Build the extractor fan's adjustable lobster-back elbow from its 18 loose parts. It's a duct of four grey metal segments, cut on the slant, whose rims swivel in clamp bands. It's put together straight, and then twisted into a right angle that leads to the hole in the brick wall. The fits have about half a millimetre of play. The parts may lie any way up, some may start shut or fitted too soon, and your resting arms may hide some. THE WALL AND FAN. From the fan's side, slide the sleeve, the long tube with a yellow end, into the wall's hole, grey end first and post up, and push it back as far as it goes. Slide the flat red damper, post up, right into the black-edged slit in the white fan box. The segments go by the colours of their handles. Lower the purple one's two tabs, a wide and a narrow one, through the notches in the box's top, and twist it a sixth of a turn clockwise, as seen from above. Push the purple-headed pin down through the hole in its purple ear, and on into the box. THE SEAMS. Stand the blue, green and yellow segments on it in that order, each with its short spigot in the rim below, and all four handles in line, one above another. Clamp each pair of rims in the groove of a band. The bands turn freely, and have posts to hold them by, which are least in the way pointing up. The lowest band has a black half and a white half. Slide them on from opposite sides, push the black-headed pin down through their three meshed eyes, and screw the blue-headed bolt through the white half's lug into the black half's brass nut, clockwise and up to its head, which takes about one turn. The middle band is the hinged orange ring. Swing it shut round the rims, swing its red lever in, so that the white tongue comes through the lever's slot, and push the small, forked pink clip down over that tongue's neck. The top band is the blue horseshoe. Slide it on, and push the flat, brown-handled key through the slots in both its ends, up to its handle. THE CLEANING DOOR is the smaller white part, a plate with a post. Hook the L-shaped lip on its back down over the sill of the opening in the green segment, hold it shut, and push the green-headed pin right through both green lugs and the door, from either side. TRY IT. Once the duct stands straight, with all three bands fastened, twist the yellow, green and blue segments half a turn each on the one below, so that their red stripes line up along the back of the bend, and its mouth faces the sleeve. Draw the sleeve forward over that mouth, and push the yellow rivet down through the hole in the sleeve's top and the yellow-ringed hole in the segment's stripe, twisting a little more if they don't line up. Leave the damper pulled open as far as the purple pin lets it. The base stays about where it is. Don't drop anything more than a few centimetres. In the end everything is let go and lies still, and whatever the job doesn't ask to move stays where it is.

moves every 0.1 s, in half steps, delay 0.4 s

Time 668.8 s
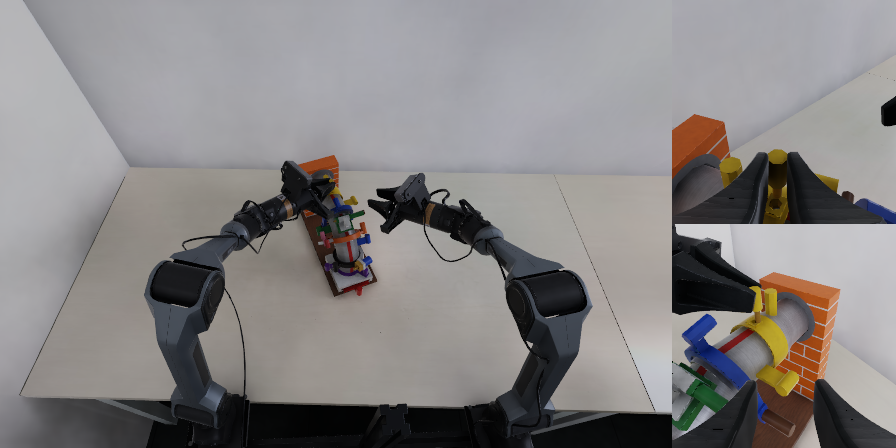C555 R520681393423530557559500581033 L495678404571524566568502427010

L495526497495500504491
L495514497495500504491
L495504497495498504491
L494494498495498504491
L496484500497498505491
L494486501497498505491
L493490503
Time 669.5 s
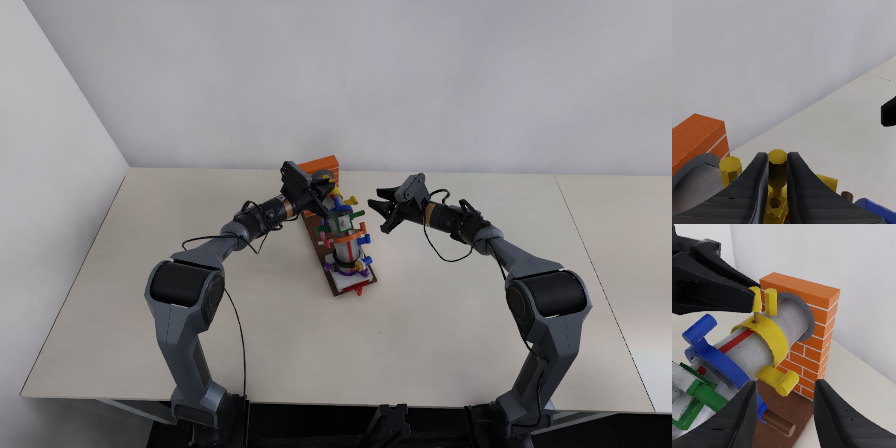C555 R520681393423530557559500581033 L495678403571524566568501427010

L493492503
L493492503
L493492503
L493492503
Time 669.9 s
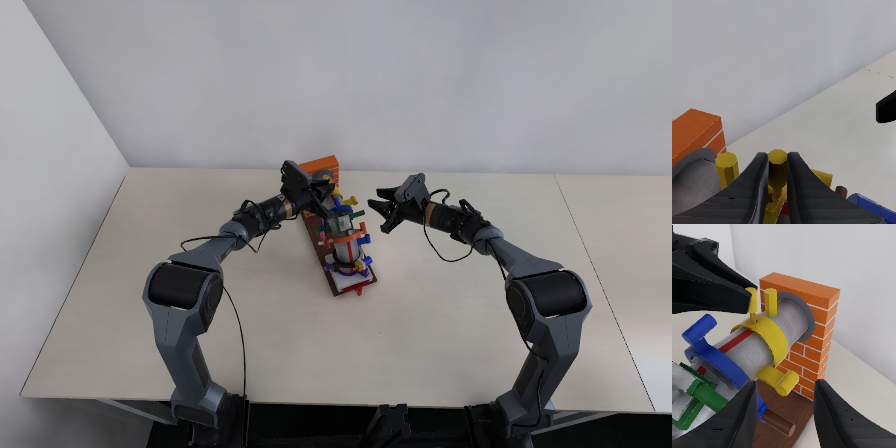C555 R520681393423530557559500581033 L495678402571527565568500426010

L493492503
L492492505
L493492503
L493492503
L495492504
L496494502
L499494502
L499494502
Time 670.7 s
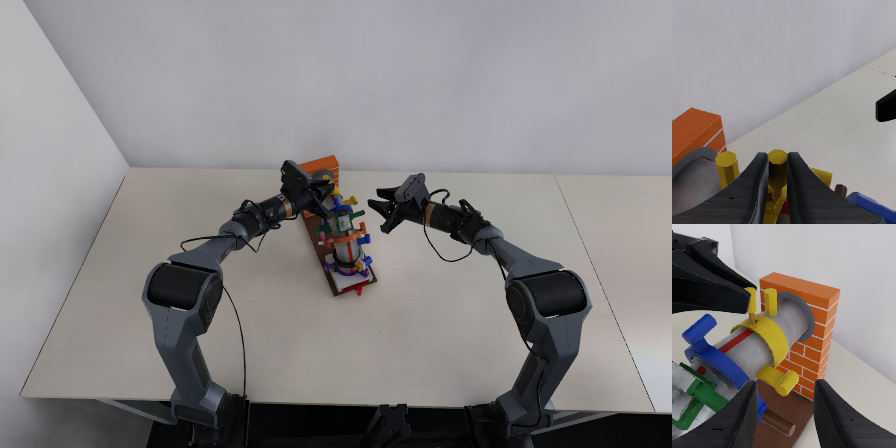C555 R520681393423530557559500581033 L495678402571528565568501426010

L499494502
L500494500
L502496501
L502496501
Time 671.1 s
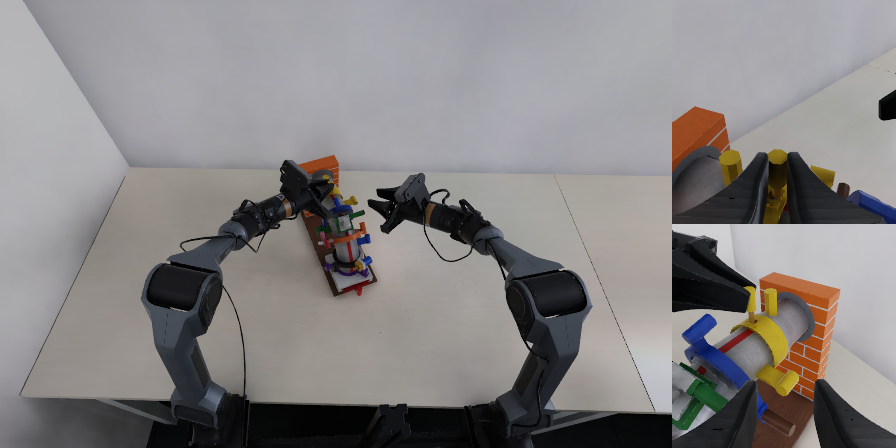C555 R520681393423530557559500581033 L494678403570528566568501427010

L502496501
L502496501
L502496501
L500496500
L500496500
L502496501
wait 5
L501498503
L500498504
L500498504
L501504503
L501508503
L499510502
L499508502
L500510500
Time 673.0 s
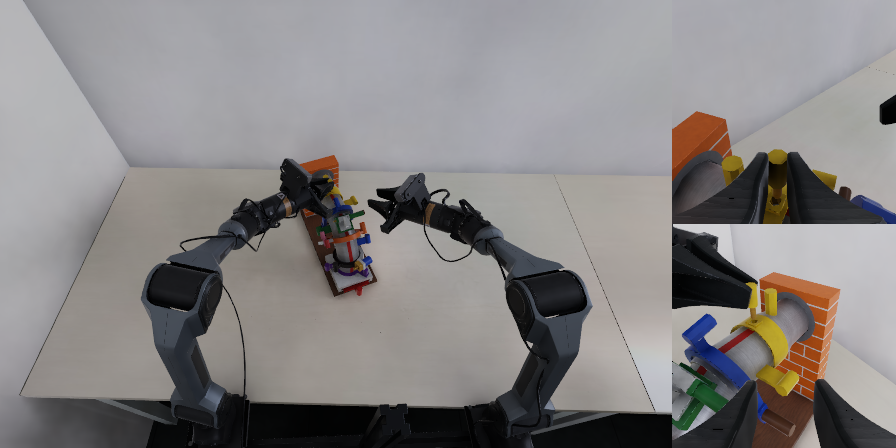C555 R520681393423530557559500581033 L495677403570527566568501427010

L500512500
L500514500
L500516500
L501516498
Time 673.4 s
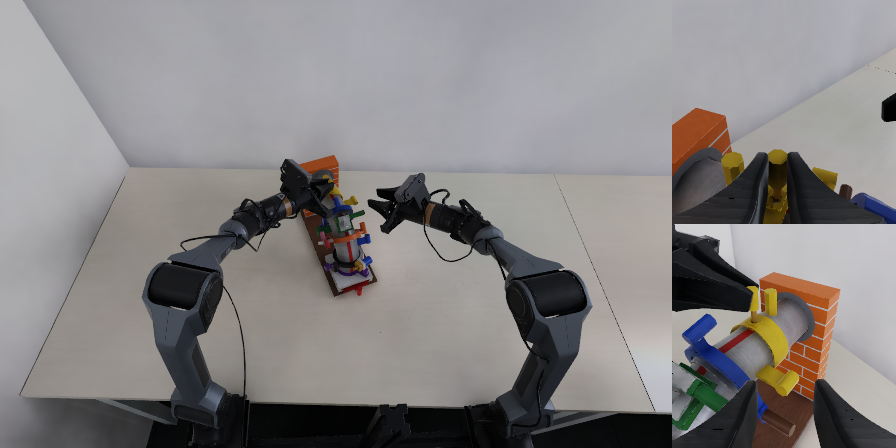C555 R520681393423530557559500581033 L495678403570528566568502427010

L499516497
L499516497
L499516497
L501516498
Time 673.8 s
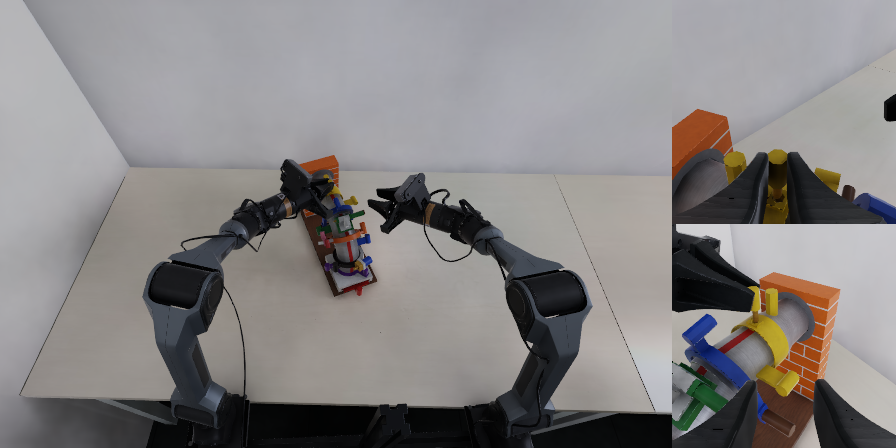C555 R520681393423530557559500581033 L495678404570527566568502427010

L501516498
L499514497
L499514497
L500512500
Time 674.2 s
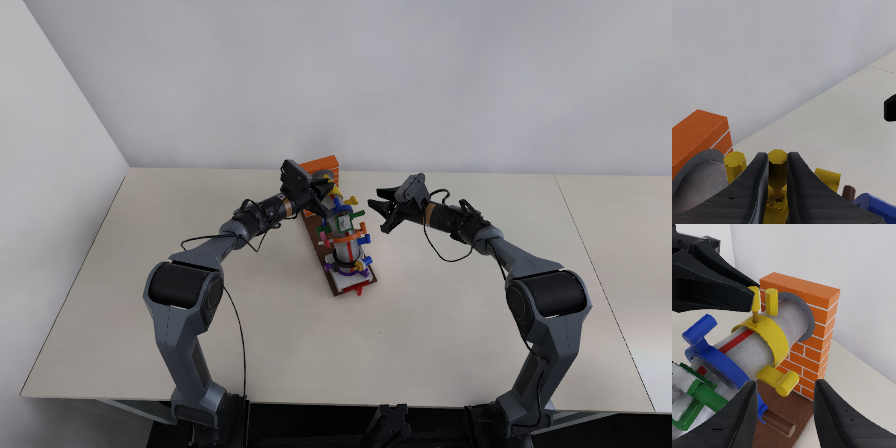C555 R520681393423530557559500581033 L495678404570527566568502427010

L500508500
hold
hold
L500502500
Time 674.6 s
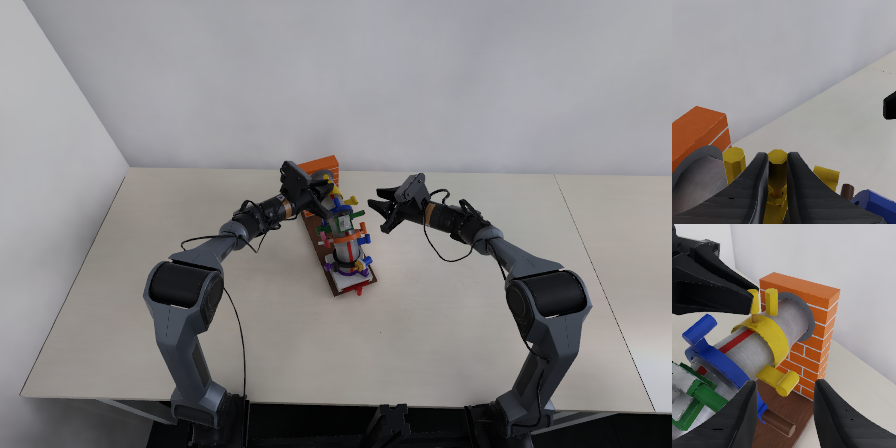C555 R520681393423530557559500581033 L494680403570528566568501427010

L498506499
L497508501
L497512501
L498516499
L498518499
L498518499
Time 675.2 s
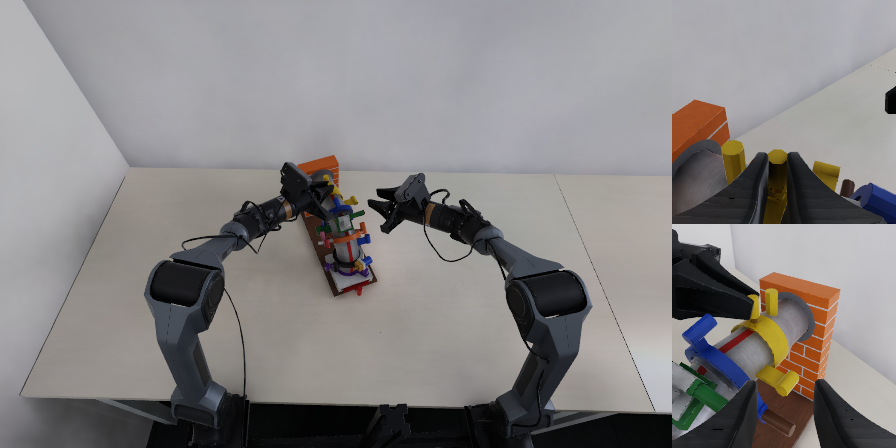C555 R520681393423530557559500581033 L494680403570527566568501427010

L500518500
L500518500
L498518499
L498518499
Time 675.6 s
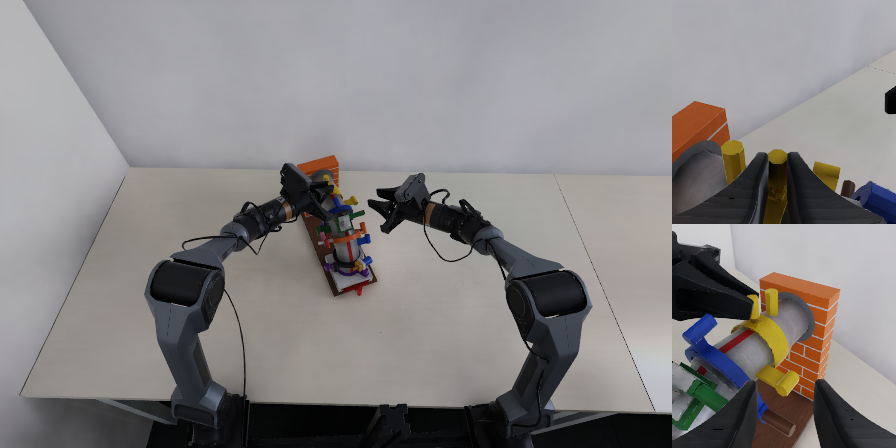C555 R520681393423530557559500581033 L494680403570526566568502427010

L500518500
L500516500
L498516499
L496516500
L496516500
L495516497
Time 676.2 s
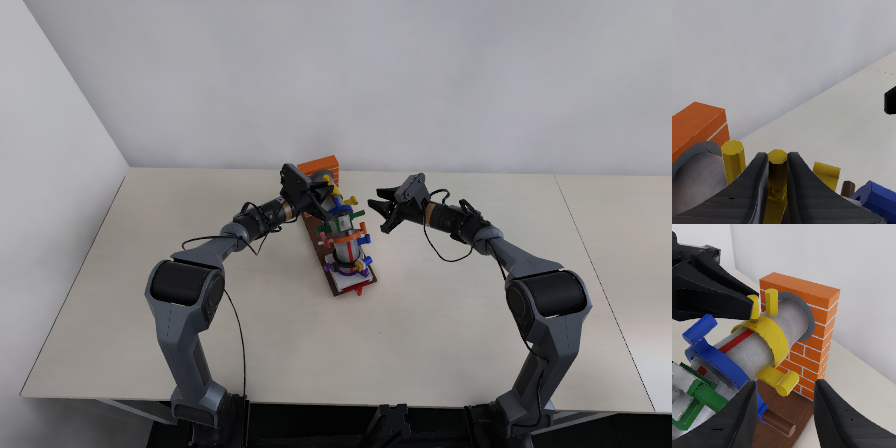C555 R520681393423530557559500581033 L494680403571525566568501427010

L496516495
L496516495
L495516492
L495518492
L494518494
L495518492
L495520492
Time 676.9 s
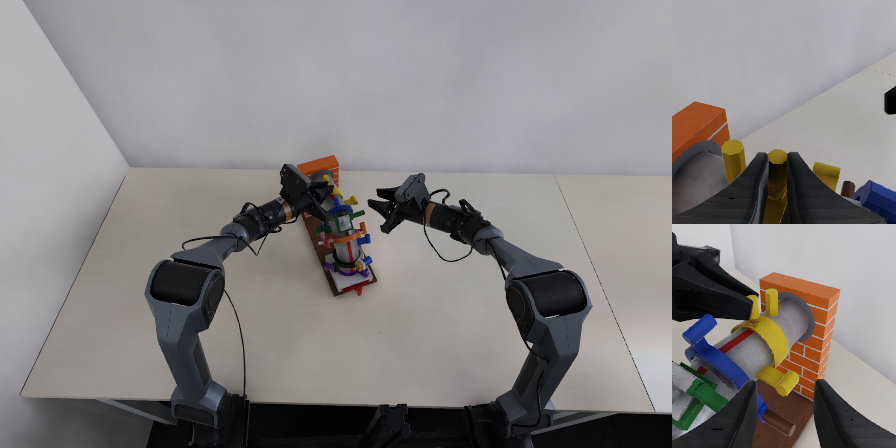C555 R520681393423530557559500581033 L494681403571525566568501427010

L495520492
L497520493
L497520493
L497520493
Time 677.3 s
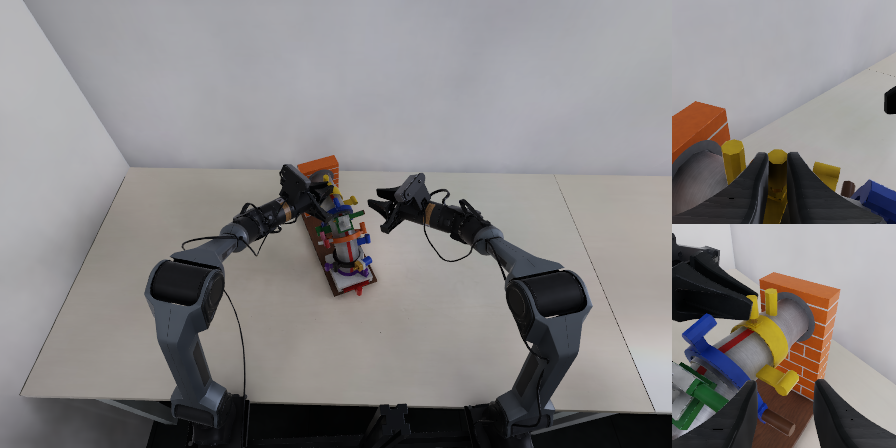C555 R520681393423530557559500581033 L494681403571525566568501427010

L497518493
L497518493
L497518493
L497518493
L496518495
L495518497
L494518498
L493518500
L490518501
L489516502
L490516505
L490516505
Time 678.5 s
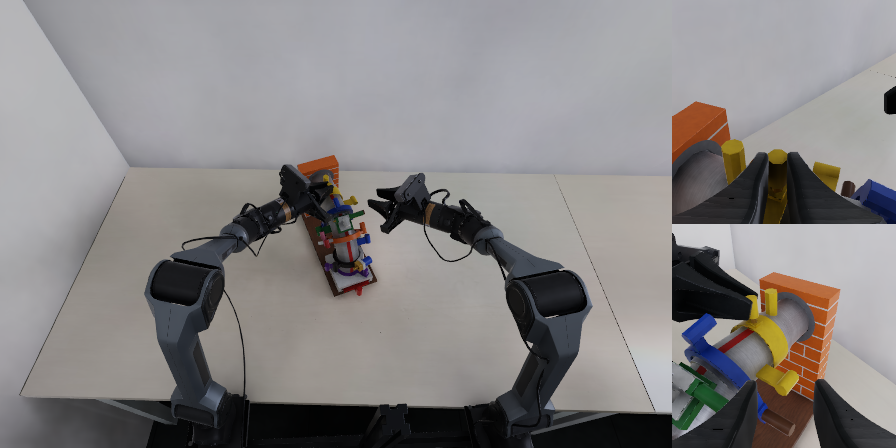C555 R520681393423530557559500581033 L494681403571524566568501427010

L490512505
L490506505
L490506505
L490506505
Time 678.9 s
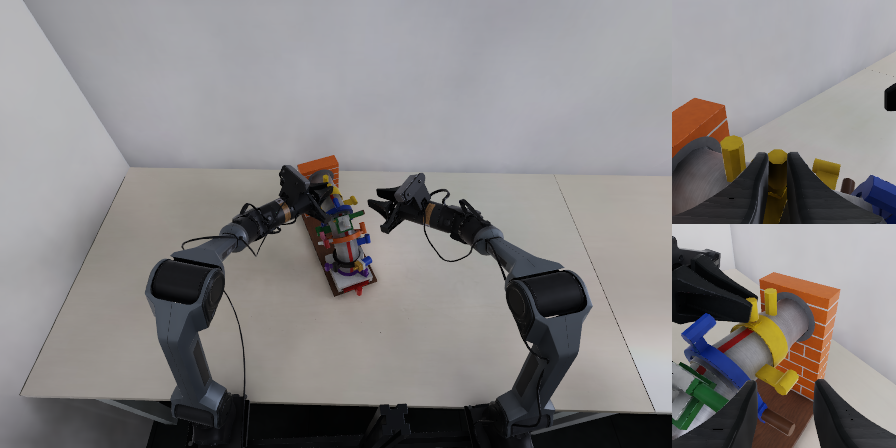C555 R520681393423530557559500581033 L494682403571525565568500426010

L490506505
L490506505
L490506505
L490506505
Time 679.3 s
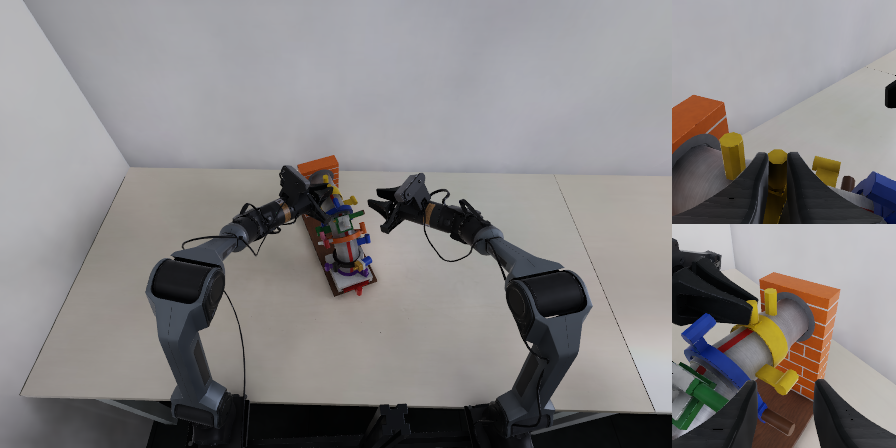C555 R520681393423530557559500581033 L494682403571525565567500426010

L493506503
L497504501
L497504501498498503514
L497504501500498504507
hold
L502484501
L501484503
L499484502
L499486502
L499484502503500499507
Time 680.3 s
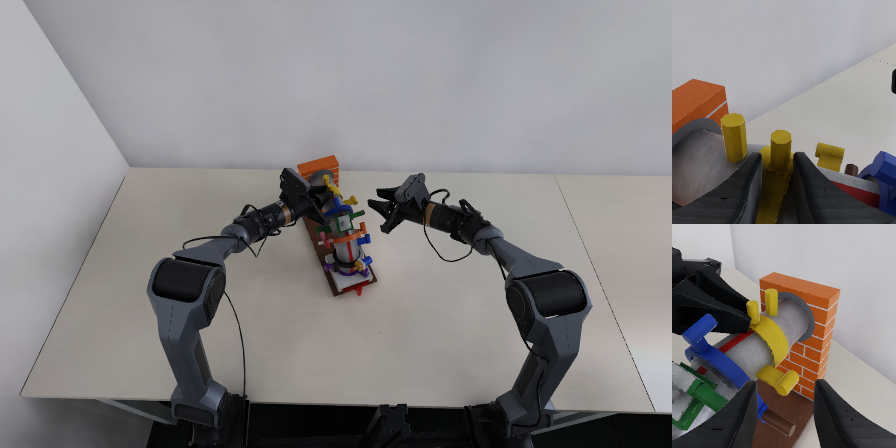C555 R520681393423529557559500581033 L493685403570528565568500427017

L499482502503500499507
L499482502
L502482501
L504482500
L504482500
L504482500
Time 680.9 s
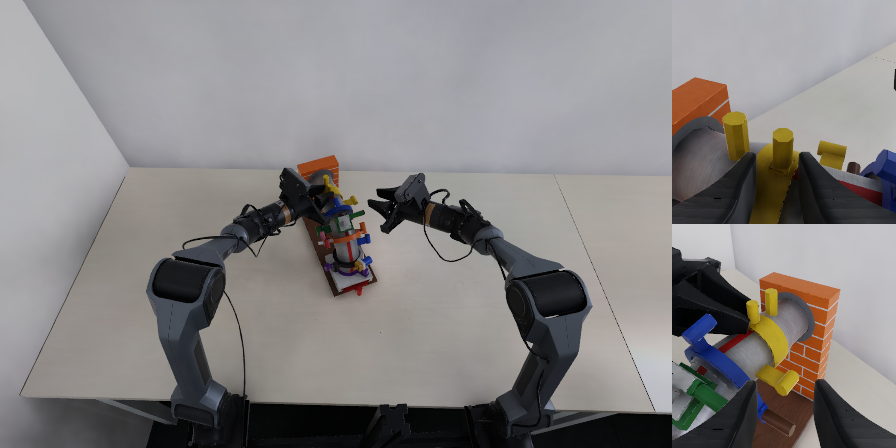C555 R520681393423529557559500581033 L493685403569529566568501427023

L504482500
L504484500
L504486500
L503488499
L503492499
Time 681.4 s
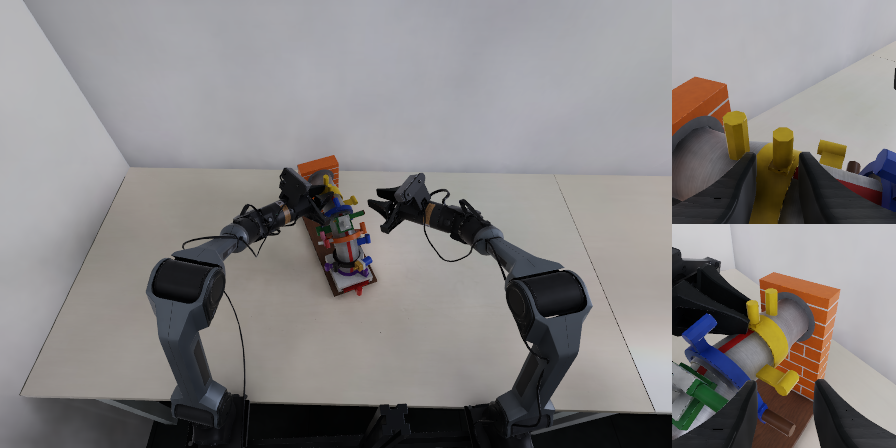C555 R520681393423529557559500581033 L493685403570530566568501427023

L503494499
L503496499
L501496498
hold
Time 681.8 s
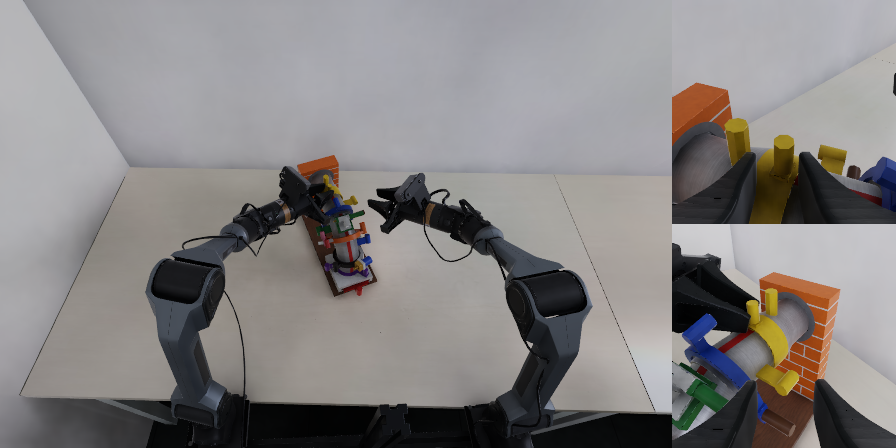C555 R520681393423529557559500581033 L493684403570529566568501427023

hold
hold
hold
hold
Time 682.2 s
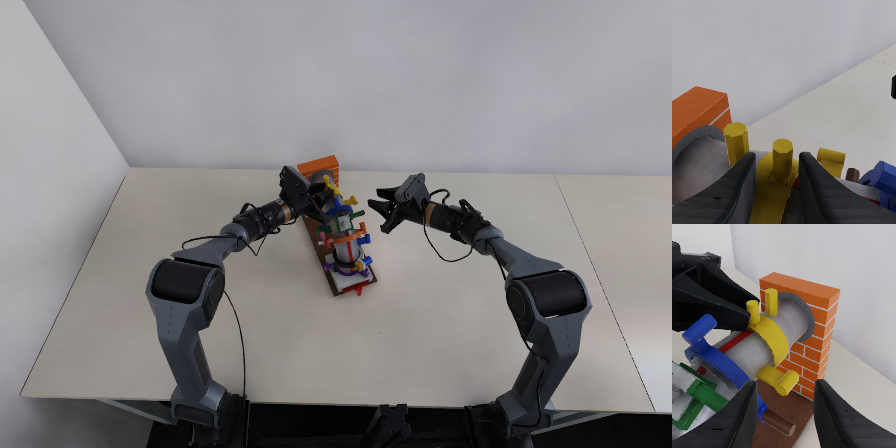C555 R520681393423529557559500581033 L493683403570528566568501427023

R478484490505504510500 L474490488502496501500
R455466481510506518500 L449478476502492504500
R460468481509506515500 L453484477502494504500
R457462474510512518500 L449496498505486508500
R457460467510518521500 L444506516506478513500
R463466469511518519500 L446512520506476516500
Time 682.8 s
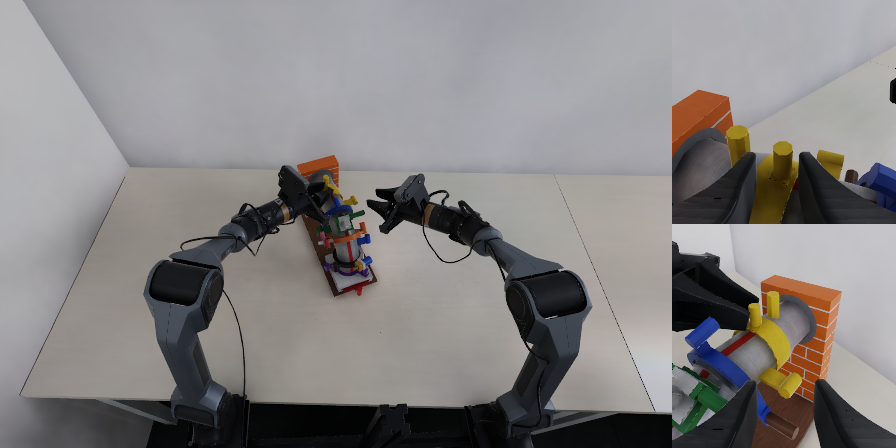C555 R517679392423525558560502580033 L490681402569527567569502428023

R471478457505526518500 L432518528506468520506
R478490445499534516500 L418526530504462524506
R490498460498528511500 L435526522501470520500
R503518459492526502500 L434532514496472521500
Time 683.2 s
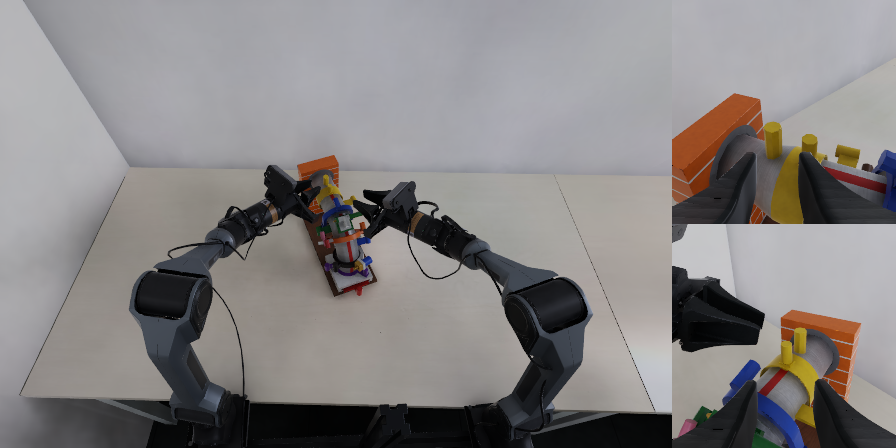C555 R509673386425514564565505576033 L483678403562526574575508434023

R514536452488528497500 L430536509492472523500
R515538455487524494500 L435536505491474521500
R519546453485522490500 L436542499489476521506
R524552451483520489500 L436546492486478522506
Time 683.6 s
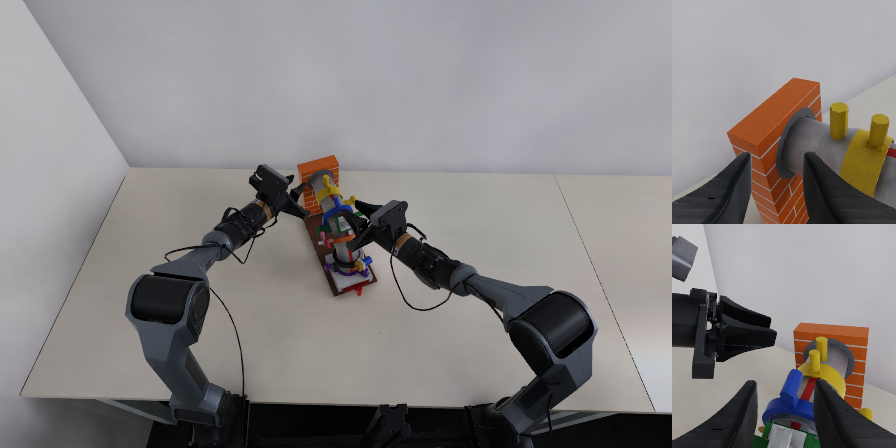C555 R506673378435510575576510565033 L473680407547529583583519447029

R525556450482518488500 L436548489483478522500
R524564449479516484500 L438554481478480524500
R523568450478514483500 L443560475475482524500
R522568452478512483500 L447562471473484520500
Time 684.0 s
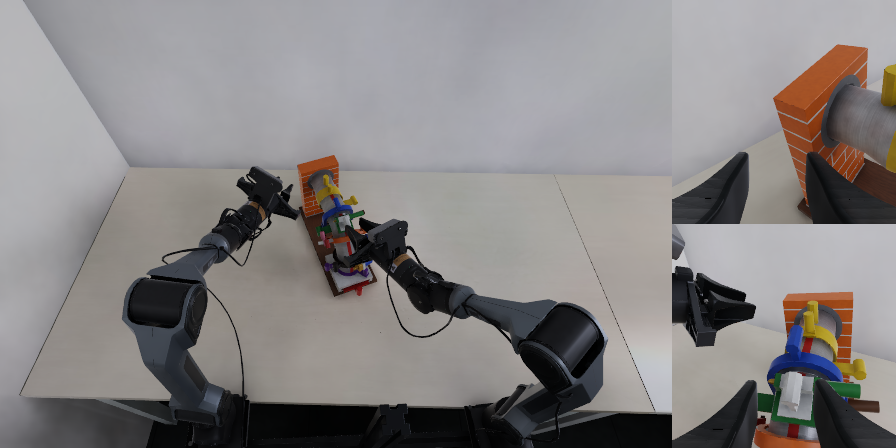C555 R508680369445519581584512553033 L464684407532536587586526457034

R518572454479510481500 L454566465469488518500
R514576457477510480500 L460566459467490517500
R510578459477508480500 L463566457466490516500
R508588462476508478500 L468566450464494515506
